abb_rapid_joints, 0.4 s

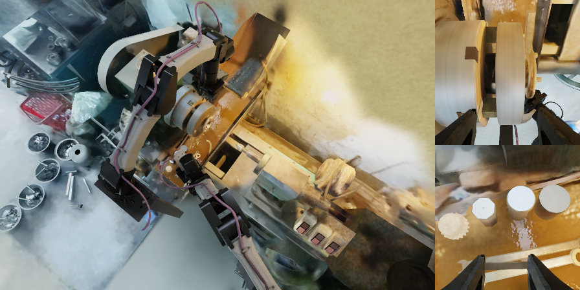R joints 69 178 117 14 -6 -6, 206 272 -213, 14 66 -73, 98 -21 -1, 33. L joints -1 147 129 -85 0 -1, 440 306 33, -22 0 -98, 0 -100 0, 47. Camera 72 -23 819, 28 21 -94, 60 -80 0
T_ROB_R: MoveAbsJ [68.7,178.2,116.9,13.8,-6.5,-6.5], vmax, fine, tool0;
T_ROB_R: g_MoveTo 32.6;
T_ROB_L: MoveAbsJ [-0.7,147.3,129.4,-84.8,0.2,-0.7], vmax, fine, tool0;
T_ROB_L: g_MoveTo 46.9;

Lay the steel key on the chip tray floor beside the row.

T_ROB_R: MoveAbsJ [68.6,178.7,117.6,12.8,-6.8,-6.7], vmax, fine, tool0;
T_ROB_R: g_MoveTo 0.0;
T_ROB_L: MoveAbsJ [-0.9,147.5,129.3,-84.3,0.2,-0.9], vmax, fine, tool0;
T_ROB_L: g_MoveTo 47.8;
